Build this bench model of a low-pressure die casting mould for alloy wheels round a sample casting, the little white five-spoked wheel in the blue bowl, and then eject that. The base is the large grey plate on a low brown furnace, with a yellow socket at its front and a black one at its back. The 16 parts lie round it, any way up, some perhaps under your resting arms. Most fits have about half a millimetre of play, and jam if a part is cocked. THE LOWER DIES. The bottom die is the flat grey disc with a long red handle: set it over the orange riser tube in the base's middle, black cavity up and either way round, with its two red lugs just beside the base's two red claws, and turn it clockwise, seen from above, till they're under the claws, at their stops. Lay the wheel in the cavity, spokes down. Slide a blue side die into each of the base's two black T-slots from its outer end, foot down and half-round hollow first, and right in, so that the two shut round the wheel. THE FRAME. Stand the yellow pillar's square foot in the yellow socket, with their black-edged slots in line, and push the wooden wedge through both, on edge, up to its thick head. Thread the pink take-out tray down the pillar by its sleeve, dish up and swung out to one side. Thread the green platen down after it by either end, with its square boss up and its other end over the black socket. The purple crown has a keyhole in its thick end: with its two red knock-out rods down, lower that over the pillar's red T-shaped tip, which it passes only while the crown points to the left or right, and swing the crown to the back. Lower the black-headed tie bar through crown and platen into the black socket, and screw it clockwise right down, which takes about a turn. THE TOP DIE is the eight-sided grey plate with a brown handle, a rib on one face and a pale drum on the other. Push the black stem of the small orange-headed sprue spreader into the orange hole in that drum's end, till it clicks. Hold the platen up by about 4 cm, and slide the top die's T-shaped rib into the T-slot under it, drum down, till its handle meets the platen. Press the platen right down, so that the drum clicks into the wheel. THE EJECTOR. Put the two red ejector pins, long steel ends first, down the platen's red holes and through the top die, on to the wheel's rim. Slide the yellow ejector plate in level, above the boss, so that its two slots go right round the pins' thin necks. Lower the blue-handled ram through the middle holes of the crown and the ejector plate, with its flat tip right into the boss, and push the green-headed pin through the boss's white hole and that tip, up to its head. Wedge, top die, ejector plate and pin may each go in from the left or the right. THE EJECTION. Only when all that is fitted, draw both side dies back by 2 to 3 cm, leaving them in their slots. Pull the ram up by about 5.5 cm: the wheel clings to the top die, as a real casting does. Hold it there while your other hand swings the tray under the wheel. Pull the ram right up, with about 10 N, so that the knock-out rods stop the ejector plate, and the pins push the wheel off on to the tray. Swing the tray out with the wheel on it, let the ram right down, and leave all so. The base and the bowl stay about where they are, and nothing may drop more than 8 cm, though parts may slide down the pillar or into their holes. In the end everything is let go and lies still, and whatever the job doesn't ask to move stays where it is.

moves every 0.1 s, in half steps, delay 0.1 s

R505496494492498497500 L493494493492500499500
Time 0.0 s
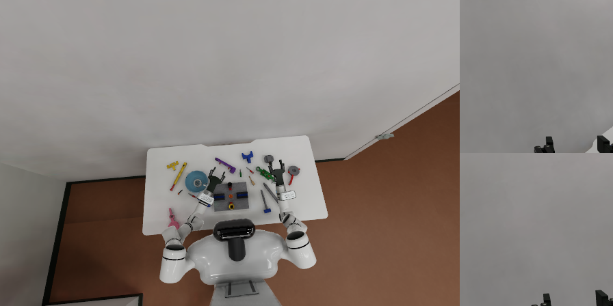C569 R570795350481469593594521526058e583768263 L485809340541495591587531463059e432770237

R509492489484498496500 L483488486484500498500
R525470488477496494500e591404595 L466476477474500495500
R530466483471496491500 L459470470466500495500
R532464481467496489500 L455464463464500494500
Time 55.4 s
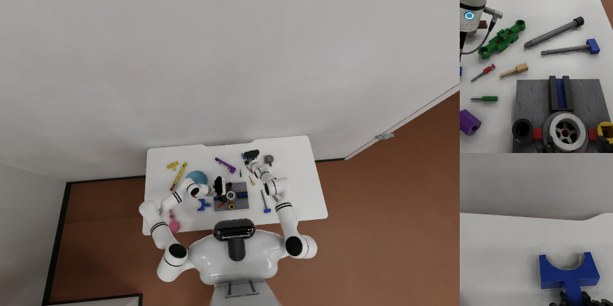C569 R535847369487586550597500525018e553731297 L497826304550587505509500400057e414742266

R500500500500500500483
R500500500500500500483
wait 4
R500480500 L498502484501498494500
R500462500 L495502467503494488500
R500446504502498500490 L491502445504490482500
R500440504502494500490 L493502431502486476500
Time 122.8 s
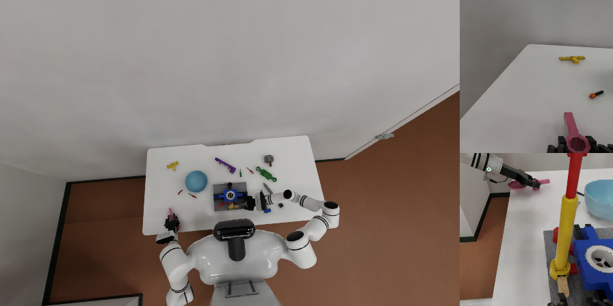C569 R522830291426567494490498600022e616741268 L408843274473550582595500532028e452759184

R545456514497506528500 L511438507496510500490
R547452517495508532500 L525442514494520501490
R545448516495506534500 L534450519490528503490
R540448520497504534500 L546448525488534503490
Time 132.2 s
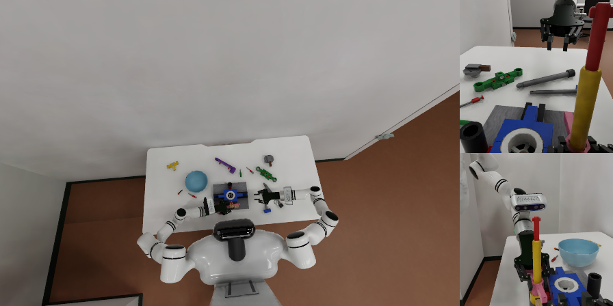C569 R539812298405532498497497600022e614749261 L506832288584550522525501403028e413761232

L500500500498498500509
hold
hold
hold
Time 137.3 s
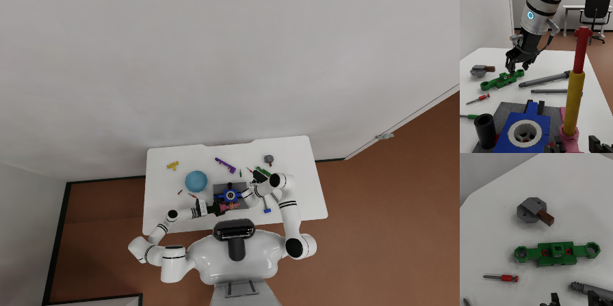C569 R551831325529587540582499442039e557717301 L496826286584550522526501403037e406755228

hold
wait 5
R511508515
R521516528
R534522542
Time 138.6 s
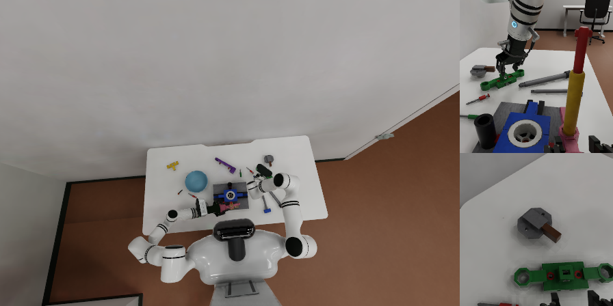C569 R559838338529587541582500443039e563721301 L496826286584550522526501403037e406755228

R520518518
R518522518500500502500
R515520512
R509518509
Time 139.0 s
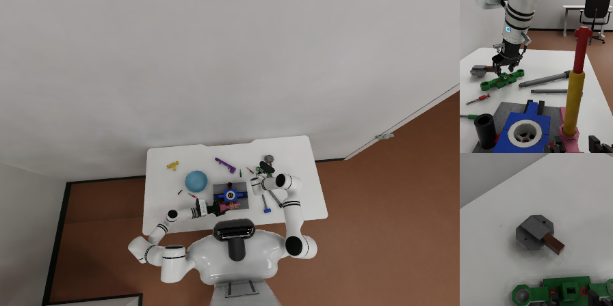C569 R563841342528587541582501442039e565724301 L496826286584550522526501403037e406755228

R507518507
R508518503
R504514498
R504514498
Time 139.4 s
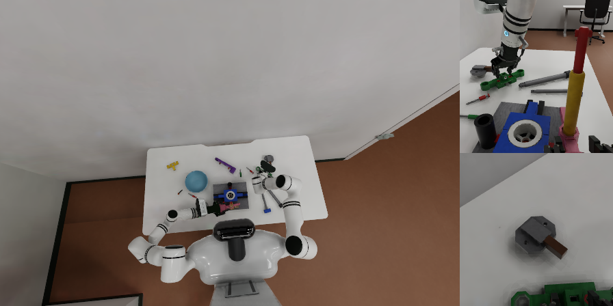C569 R564843344528587541582501442039e566726300 L496826286584550522526501403037e406755228

R504516500
R506516501
R504514498
R502508496
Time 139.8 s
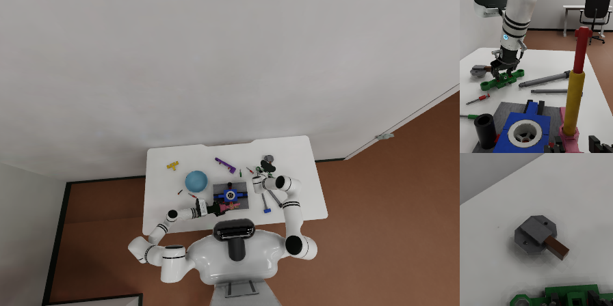C569 R564846345528587541582501442039e566728300 L496826286584550522526501403037e406755228

R500504496
R500504496
R500504498
R502504496
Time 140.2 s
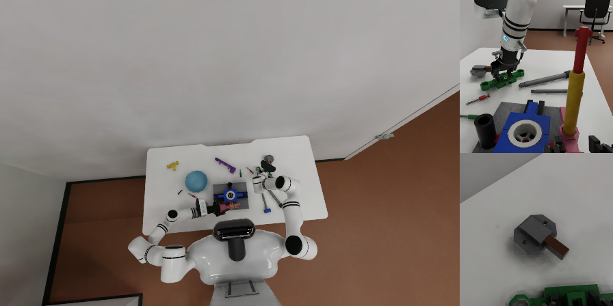C569 R564846345528587541582501442039e566728300 L496826286584550522526501403037e406755228

R502502498
hold
hold
hold
R500500500500500500461
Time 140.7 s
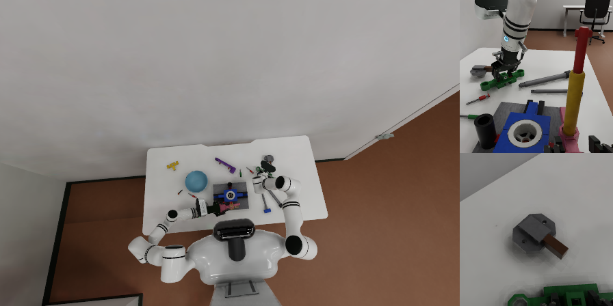C569 R565846344528587541582500442039e566729300 L496826286584550522526501403037e406755228

R500500500500500500461
R500500500500500500475
R500500500500500500479
R500500500500500500479
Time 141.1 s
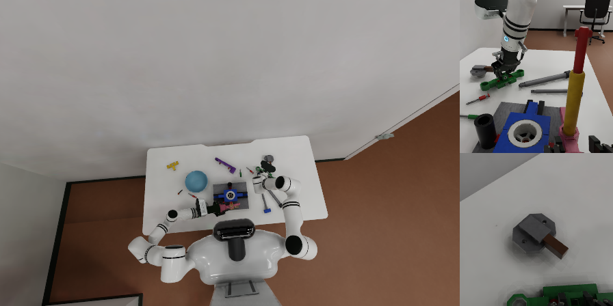C569 R565846344528587541582500442022e566727300 L496826286584550522526501403037e406755225

R500500500500500500479
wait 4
R500480500 L488492483504496496500
R500460500 L475482467509492495500
R497448506502498498490 L464478452507486491500
R493448505500496498490 L461472450509484489500
R490454501498494500490 L461476448507484491500
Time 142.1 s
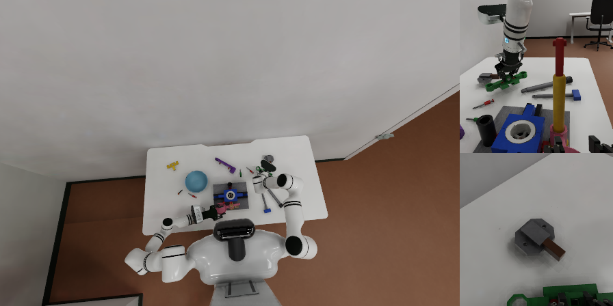C569 R563839343528587540583499444022e567721301 L490821278584543532533507406037e407753212

R482458498496488500490 L461474448507484491500
R471460493494482499490 L459472448509482489500e541486406
R466466495494484501490 L462476452507484491500e544488420
R463462492492480501490 L471484463505486492500
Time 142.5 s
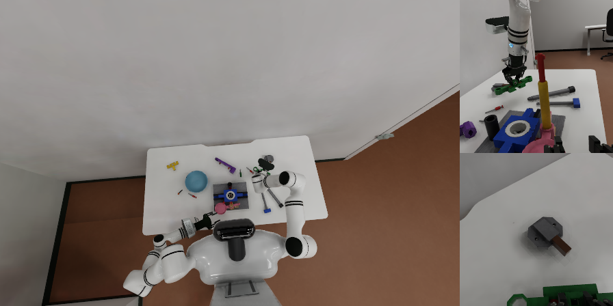C569 R558832341524589539589497454022e567713302 L482816268583535544543510410037e413750195

R453454485490474499490 L477486472507490493500
R461462490494480501490 L484490480503492494500
R461462490494480501490 L493498491
R455456484490474499490
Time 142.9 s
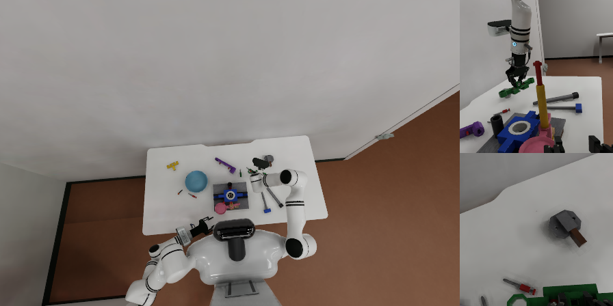C569 R551826338518591536595494468022e566707302 L479814264582531549548511413037e416749189

R461464490494480501490
R465464491494480501490
R456458482492470501490
R463466490496482504490
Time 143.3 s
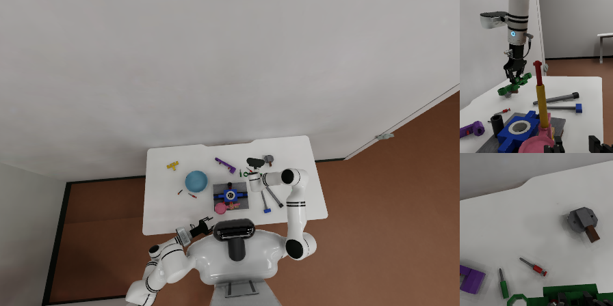C569 R540817333510594532599492491022e566700301 L479814264582531549548511413037e417749189

R471468491496480502490
R461462484492470501490
R452456481491466505490
R460460480494466503490
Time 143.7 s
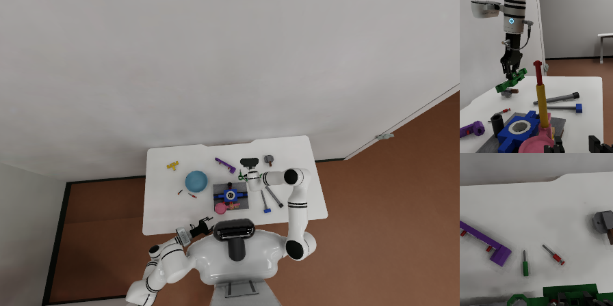C569 R533811330503596528599494512022e567694299 L479814264582531549548511413037e417749188

R464462480494466503490
R462462480493466505490e525486494
R464464482495468506490
R470468479495468506490
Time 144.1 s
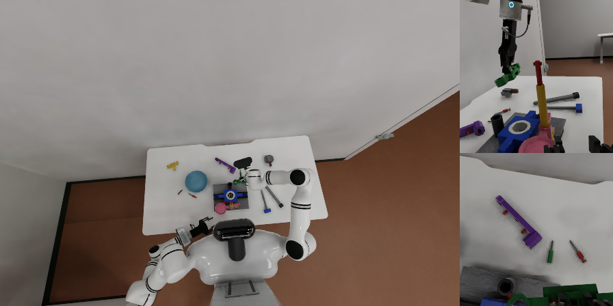C569 R524803325493597524592498538022e571690298 L479814264582531549548511413037e417749188

R470468479497466506490
R468466481497466506490
R466466479497466506490
R468468479497468508490
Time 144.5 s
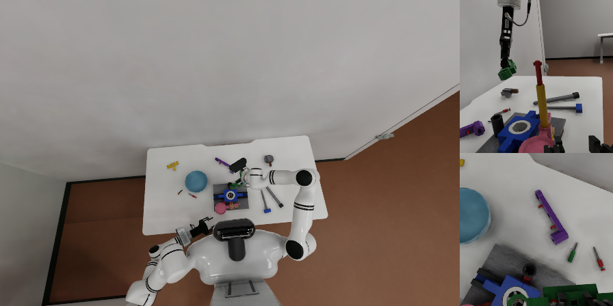C569 R517797320483597518578502562022e575688297 L479814264582531549548511413037e417749188

R472470479499466508490
R472470479499466508490
R472472479501468508490
R476474482501468508490
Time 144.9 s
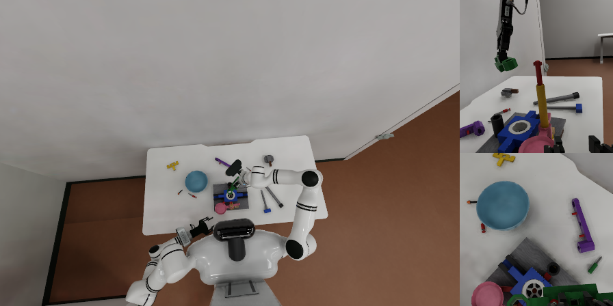C569 R510791316474596512559506581022e579688296 L479814264582531549548511413037e417749188

R478476480503466508490e528514501
R480478480503468510490
R488484479503468510490
R492486481503468510490
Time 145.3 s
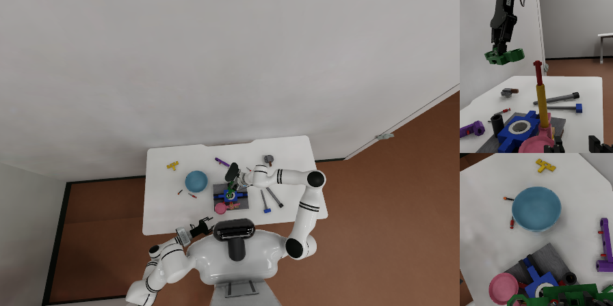C569 R506787312466594507538507592022e583690296 L479814264582531549548511413037e417749188

R490486481505468511490
R490488481505468511490
R492490479505468513490
R496492483505474513490
